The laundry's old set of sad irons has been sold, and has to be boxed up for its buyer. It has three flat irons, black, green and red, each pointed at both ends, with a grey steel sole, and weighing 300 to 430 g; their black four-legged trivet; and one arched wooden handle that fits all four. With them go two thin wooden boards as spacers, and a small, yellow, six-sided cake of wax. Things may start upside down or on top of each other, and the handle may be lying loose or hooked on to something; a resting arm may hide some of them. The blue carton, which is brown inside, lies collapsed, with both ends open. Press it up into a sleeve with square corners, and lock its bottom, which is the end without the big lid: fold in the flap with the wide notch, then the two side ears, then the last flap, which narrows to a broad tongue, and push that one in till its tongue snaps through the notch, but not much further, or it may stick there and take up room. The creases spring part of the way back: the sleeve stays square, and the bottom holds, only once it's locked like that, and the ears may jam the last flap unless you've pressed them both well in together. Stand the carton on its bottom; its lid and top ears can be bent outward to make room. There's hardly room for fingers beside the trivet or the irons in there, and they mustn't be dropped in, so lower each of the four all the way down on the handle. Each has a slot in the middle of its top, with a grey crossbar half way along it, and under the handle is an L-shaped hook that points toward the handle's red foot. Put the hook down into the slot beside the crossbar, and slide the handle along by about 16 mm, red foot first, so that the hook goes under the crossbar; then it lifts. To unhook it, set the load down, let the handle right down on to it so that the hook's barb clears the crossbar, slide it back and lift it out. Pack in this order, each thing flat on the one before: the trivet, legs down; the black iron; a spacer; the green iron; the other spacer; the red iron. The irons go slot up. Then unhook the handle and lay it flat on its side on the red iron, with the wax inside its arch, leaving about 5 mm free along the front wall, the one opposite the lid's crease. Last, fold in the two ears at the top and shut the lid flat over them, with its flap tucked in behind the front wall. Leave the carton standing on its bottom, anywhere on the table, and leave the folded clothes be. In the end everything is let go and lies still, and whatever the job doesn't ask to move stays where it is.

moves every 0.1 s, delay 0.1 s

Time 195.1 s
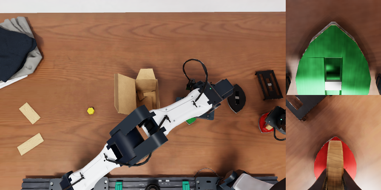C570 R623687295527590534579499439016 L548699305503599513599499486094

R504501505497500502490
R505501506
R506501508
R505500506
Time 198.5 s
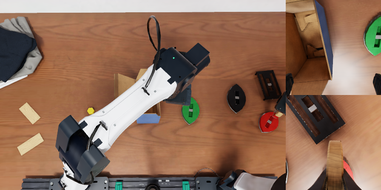C570 R626676306524590537587497451016 L517657306500599513599501489088

R493497526499483501490 L461478496499498499500
R492497531499481501490 L454475495500496499500
R492498526500484502490 L465478496501498498500
R492498526500483502490 L464482495501497498500
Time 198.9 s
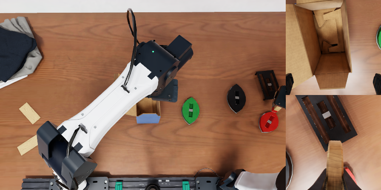C570 R625676312518591537593496464016 L506652306499599512600502492088

R492499527500482502490 L459488495500496498500
R491499532501480501490 L451489495499494499500
R491499526501484501490 L462488495500496498500
R490499526501483502490 L464490494500496498494
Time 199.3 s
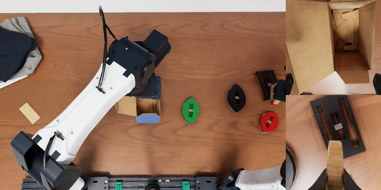C570 R624676319512591538597496478016 L494649307498599512600502499088

R490499528501482502490 L460493492500495498494
R490500532501481502490 L454495493500493498500
R490500526501484502490 L464493493500495498500
R490500525501484502490 L465493494501494498500
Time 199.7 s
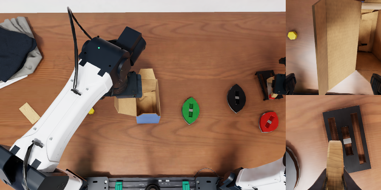C570 R622676326506592539600497491016 L481649306497599511600502507082

R491500525501484502490 L462495493500493498500
R490500529502483502490 L455496493500491498500
R490500523502486502490 L466495494501494498500
R491500516501490502490 L467495493501493498500
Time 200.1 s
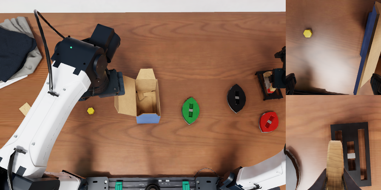C570 R621677332501592539600497504016 L469648306496599510598502518082

R493500510501493502490 L464496493501492498500
R494500509501495502490 L456496493501489499500
R494501508501495503490 L467496493501492499500
R495501508501496503490 L468496493501493499494
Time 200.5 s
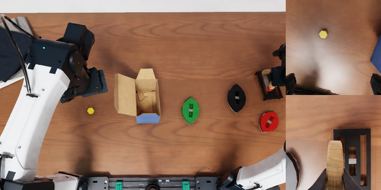C570 R621676333499592539600497508016 L457648306495599509596502529082

R495501506501497502490 L464497493501491499494
R496500503 L456497492501489499500
R498499502 L468497492501492498500
L469500492501493498500
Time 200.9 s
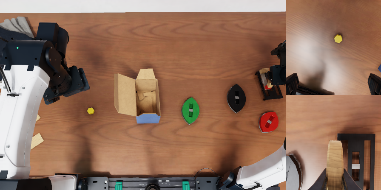C570 R619677335496592540599499511016 L444648306494599508591502541076

L467504493501492498500
L460506493502490499500
L471504494502493499500
L473509494501494499500
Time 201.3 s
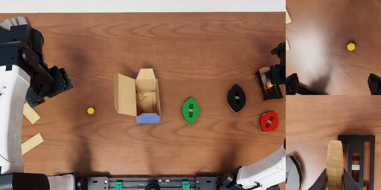C570 R619676335496591540599499511016 L432650306493599508585502552076

L471515495501494499500
L465520493500492498500
L475517493499495498500
L477521494498496498494
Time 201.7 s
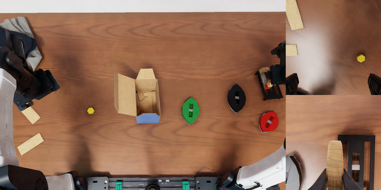C570 R619676335496591540599499511016 L421654305492599509580501560076

L476526496499496498494
L470531494499495498500
L479525493498497497500
L480524493498498497500
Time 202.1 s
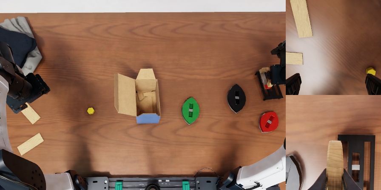C570 R619676335496591540599499511016 L412662305491599508576501565071

L477526495499498498500
L472532494499496498500
L480526492498498497500
L481525492499498497500
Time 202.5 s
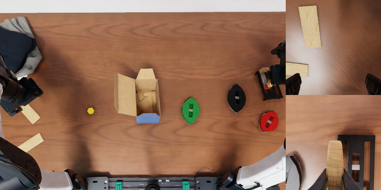C570 R619676335496591540599499511016 L403670305491599507572501569071

L480523495500499498500
L480525494499498498500
L484523493499499497500
L488518493
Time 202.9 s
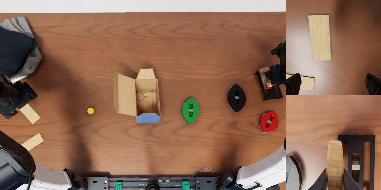C570 R619676335496591540599499511016 L395677305490599507570502571071

L491514494500500498495
L493512495500500498495
L495512495
L495511494
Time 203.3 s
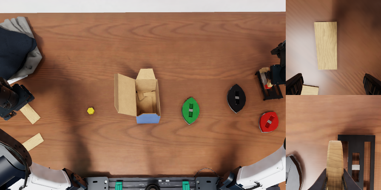C570 R619676335496591540599499511016 L391681305490599507569502572066

L495510494499499497500
L495510494
L495509496
L496505498
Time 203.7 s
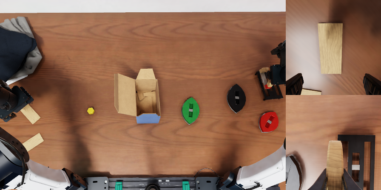C570 R619676335496591540599499511016 L389684304492600505568502573066

L498502498
L498500499
L499500498
L499500498
hold
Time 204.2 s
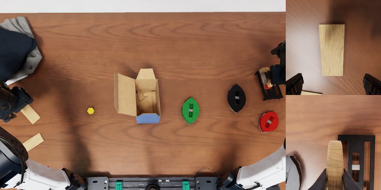C570 R619676335496591540599499511016 L389685304492600504568502573066

hold
hold
hold
hold
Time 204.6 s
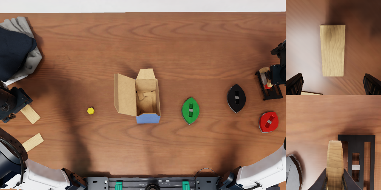C570 R619676335496591540599499511016 L388685304493600506569501573066

hold
hold
hold
hold
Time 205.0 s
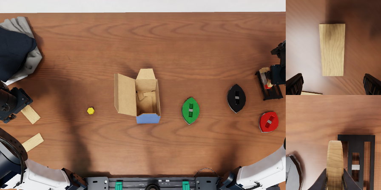C570 R619677335496592540599499511016 L389686303493600505569501573066

hold
R510503502
R518505504
R523506505501500500490
R523504504502500499490
R519501503
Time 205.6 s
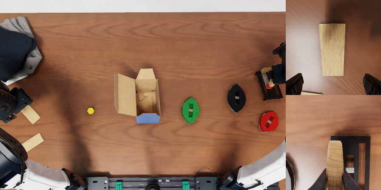C570 R623679337496592539599499511016 L389686303493600505569501573066

R515499505503500500490
R511498505503500500490
R508500503503499500490
R506503503503499500490
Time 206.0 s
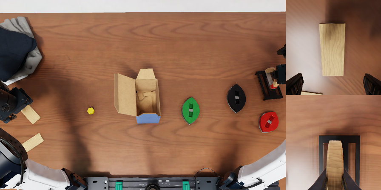C570 R627680337497592539599499510016 L389686303493600505569501573066

R505505503503499500490
R504507502
R503507500
R502506498
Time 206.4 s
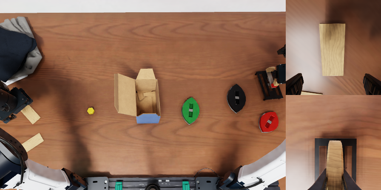C570 R628681338499591540599497510016 L389685303493600505569501573066

R501504498
R501503498
R500504498
R500504498
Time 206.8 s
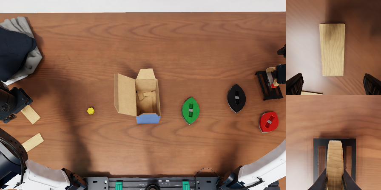C570 R629681339499591541599497510016 L389685303493600506569501573066

R499504497
R497504497
R497503498
R498502499
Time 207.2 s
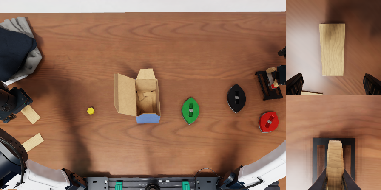C570 R629682338498591541599498511016 L389685303493600506569501573066

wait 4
R502500500
R502499501
R502502500
R501505500499500500490
R501508500498500501490
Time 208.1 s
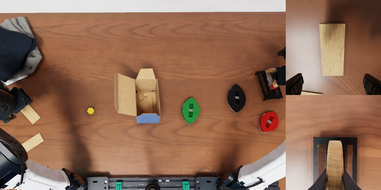C570 R629683338497591541599498511016 L389685303493600506569501573066

R500510499
R500510499498500501490
R500508499498500501490
R500506499
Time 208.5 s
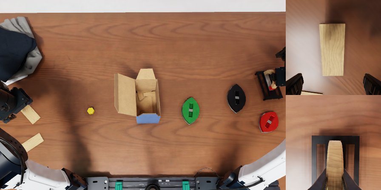C570 R629685338496592540599500511016 L389685303493600506569501573066

R500508499
R500500500500500500490
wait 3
R500500498
R500500497
R499501495
R499501494
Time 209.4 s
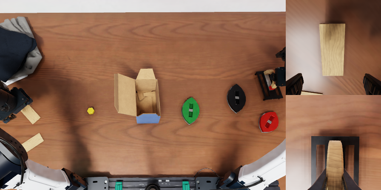C570 R629686338495591540599500511016 L389685303493600506569501573066

R499501491
R499501488
R500501488
R500501486
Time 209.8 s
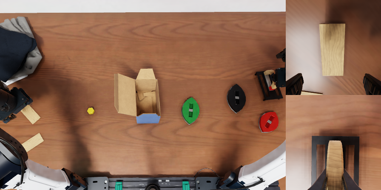C570 R629685337495591542599500511016 L389685303493600506569501573066

R500501486
R501501486
R501501489
R501500492498501498490
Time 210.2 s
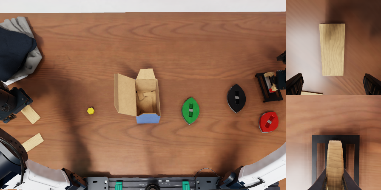C570 R629685335494591542599501512016 L389685303493600506569501573066

R501500492498501498490
R501501492498501498490
R501501493497501498490
R502501494498501498490
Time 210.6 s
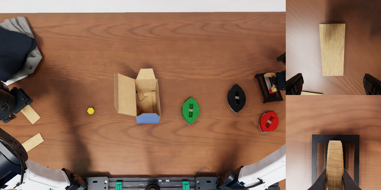C570 R628685334494591542599501512016 L389685303493600506569501573066

R502500495498501498490
R502500496
R502500497
R502500498
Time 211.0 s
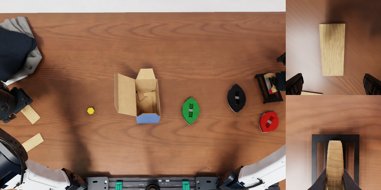C570 R628685334494591542599501512016 L389685303493600506569501573066

R502500498
R502500499
hold
hold
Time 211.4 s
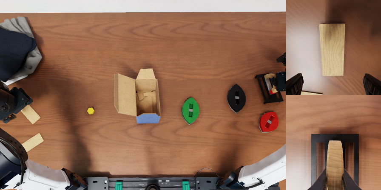C570 R629686333495591541599500511016 L389685303493600506569501573066

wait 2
R500499499
R499499497
R498499496
R498500495
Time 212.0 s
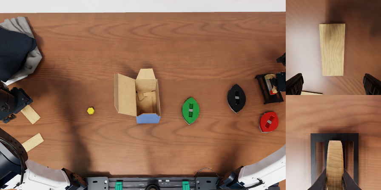C570 R629686332496591540599499511016 L389685303493600506569501573066

R498500495
R498499494
R498499493
R498499493
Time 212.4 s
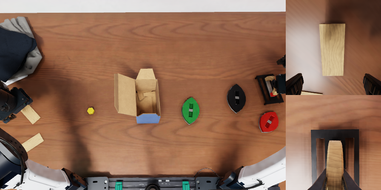C570 R629686330497592540599499510016 L389685303493600506569501573066

R498499496
R498499500
R498499502
R498499502
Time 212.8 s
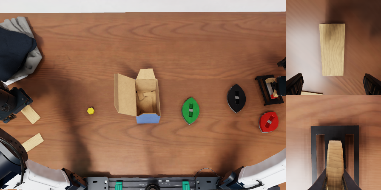C570 R629686329497592539599499510016 L389685303493600506569501573066

R498499502
R498499502
R498499502
R498499501
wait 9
R499475508503499498490
R498451514506498495490
R487448512505499496490
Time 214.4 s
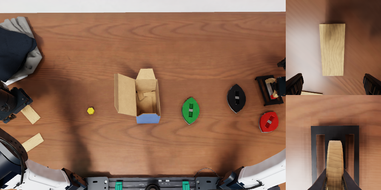C570 R628685327495592538599501511016 L389685303493600506569501573066

R479448514506499495490
R470454511504499497490
R476464509503500498490
R474472505502503498490
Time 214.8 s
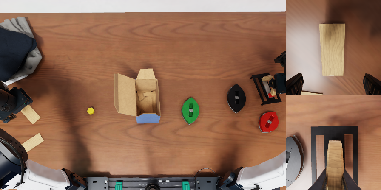C570 R619675327493593536599502514016 L389685303493600506569501573066

R471476502501504498490
R462477499500505498490
R470479501501505498490
R471480501502506498490
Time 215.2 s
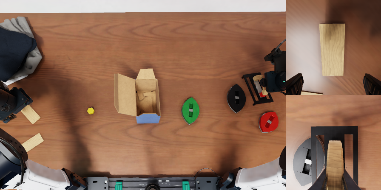C570 R607671325493594534599502515016 L389685303493600506569501573066

R469480500501506498490
R463479499501506498490
R474481502502505498490
R476481502503506498490
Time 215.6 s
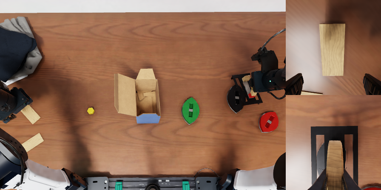C570 R595668324494594532599502514016 L389685303493600506569501573066

R472482500502506497490
R463481498502505498490
R474482501503505498490
R476482501503505498490
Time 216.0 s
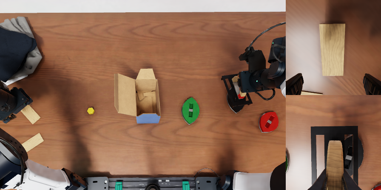C570 R584666322494595531599502513016 L389685303493600506569501573066

R472483500503505498490
R463482499503504497490
R474483501504504498490
R475482501504505498490
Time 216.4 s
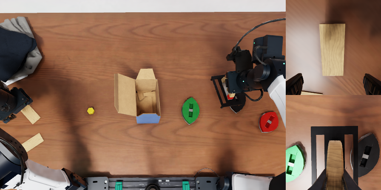C570 R573663320494595530599501514016 L389685303493600506569501573066

R473483499504505498490
R463481499504504498490
R475481502505505499490
R476481502506505499490
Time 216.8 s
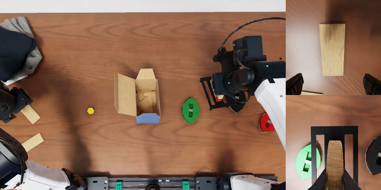C570 R563662318495596529599501515016 L389685303493600506569501573066

R472478503507505498490
R462475501507504498490
R474476505507505499490
R475473509510506500490
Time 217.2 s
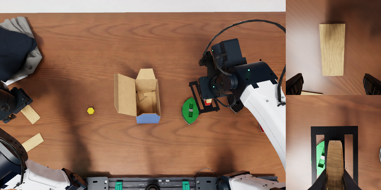C570 R552661314496596527599500516016 L389685303493600506569501573066

R471471510511506500490
R461470506510504500490
R460469507511505501490
R465472508510506502490
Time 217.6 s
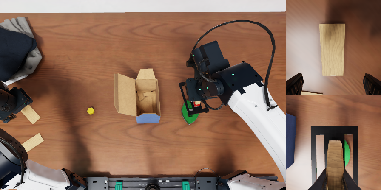C570 R542658312496595530598499517016 L389685303493600506569501573066

R471476509509507501490
R476480510508507501490
R481482511507506500490
R484482511507506501490
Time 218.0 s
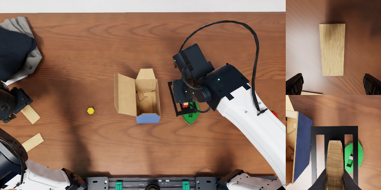C570 R532655310495594533599499516016 L389685303493600506569501573066

R485482512508506501490
R486482512508506501490
R486483512508506501490
R487483512507506501490
